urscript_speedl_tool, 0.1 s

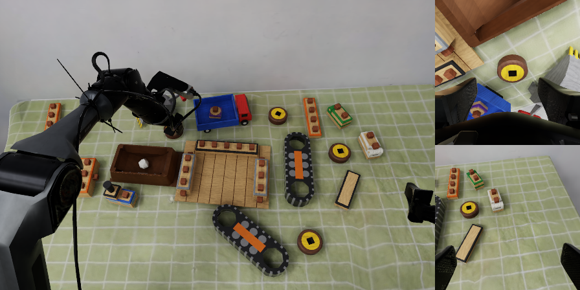R 352 508 216, 10 64 77, 99 0 -13, 100. L -163 640 480, 20 94 27, -83 1 56, 77. Camera 711, -4 84 54, 100 5 0

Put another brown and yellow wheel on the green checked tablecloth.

speedl(in_tool([0.000, 0.000, 0.000, 0.00, 0.00, 0.00]), a=5) # right
rq_move(0) # right
speedl(in_tool([-0.002, 0.004, 0.002, 0.00, 0.00, 0.00]), a=5) # left
rq_move(56) # left
